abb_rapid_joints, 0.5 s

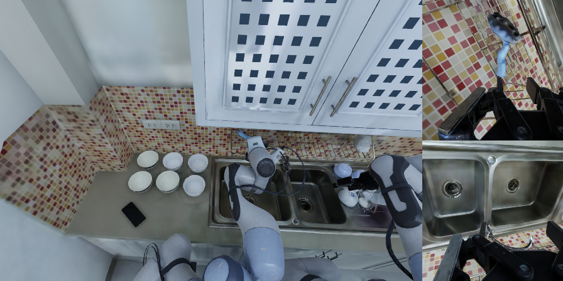R joints 7 -34 -46 -130 0 105 -37, 339 -500 567, 24 33 -91, -8 94 32, 88. L joints -125 51 94 -125 -43 164 -76, 570 -118 571, 82 -2 -58, -51 46 -73, 41. Camera -105 68 1345, 67 3 -74, 5 -100 0
T_ROB_R: MoveAbsJ [6.6,-34.3,-46.1,-129.6,0.4,105.1,-36.8], vmax, fine, tool0;
T_ROB_R: g_MoveTo 87.9;
T_ROB_L: MoveAbsJ [-124.9,50.5,93.6,-125.1,-43.5,163.5,-75.9], vmax, fine, tool0;
T_ROB_L: g_MoveTo 40.8;

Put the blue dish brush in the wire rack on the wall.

T_ROB_R: g_MoveTo 88.0;
T_ROB_L: MoveAbsJ [-125.0,50.8,93.6,-125.1,-43.4,163.5,-76.2], vmax, fine, tool0;
T_ROB_L: g_MoveTo 40.3;
